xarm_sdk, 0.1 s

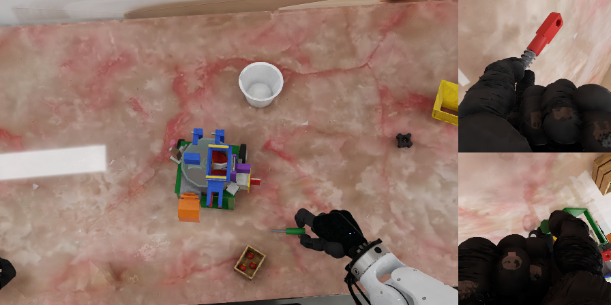R 315 -187 65, 7 86 -51, -100 7 -2, 11, tips 18 -133 194, 12 -158 193, 8 -122 129, 21 -120 123, 32 -118 111. L 300 440 55, 22 -2 -97, 47 -87 12, 7, tips 1 132 184, -4 156 186, -1 122 126, 9 123 120, 18 125 100. Camera 79 -20 1214, 34 -3 -94, -9 -100 0
right.set_servo_cartesian([315.3, -187.2, 64.7, -177.6, 59.1, -92.0])
right.set_gripper_position(99)
right.move_thumb(18.0, -133.3, 193.7)
right.move_index(11.7, -158.2, 192.8)
right.move_middle(8.2, -121.7, 129.4)
right.move_ring(21.2, -120.3, 123.2)
right.move_little(31.6, -117.9, 111.2)
left.set_servo_cartesian([299.8, 440.2, 54.8, 172.7, -10.8, 29.7])
left.set_gripper_position(64)
left.move_thumb(0.7, 131.7, 183.6)
left.move_index(-4.1, 156.1, 185.8)
left.move_middle(-0.8, 121.8, 125.6)
left.move_ring(8.8, 122.8, 119.8)
left.move_little(17.8, 124.6, 100.4)

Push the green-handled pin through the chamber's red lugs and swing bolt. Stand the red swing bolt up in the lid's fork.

right.set_servo_cartesian([338.2, -143.9, 100.4, -167.9, 59.3, -85.1])
right.set_gripper_position(22)
right.move_thumb(17.9, -133.2, 193.8)
right.move_index(11.6, -158.4, 193.0)
left.set_servo_cartesian([301.2, 380.3, 77.2, 168.7, -0.4, 35.6])
left.set_gripper_position(0)
left.move_index(-4.1, 156.2, 185.9)
left.move_middle(-0.8, 121.8, 125.5)
left.move_ring(8.8, 122.9, 119.7)
